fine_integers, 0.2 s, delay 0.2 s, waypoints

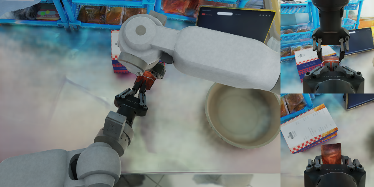R 496 -40 141, 21 -10 -97, -42 -91 0, 57. L 459 -24 160, 85 -35 -40, -38 -92 0, 7. Camera 157 -1 872, 35 -2 -94, -1 -100 2
49631,-3971,14147,29948,-6656,3506,5664,45931,-2388,15991,24197,-4823,15822,721

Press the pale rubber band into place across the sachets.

49544,-3950,14124,29914,-6653,3403,4422,44934,-1983,16391,24173,-4725,15888,648
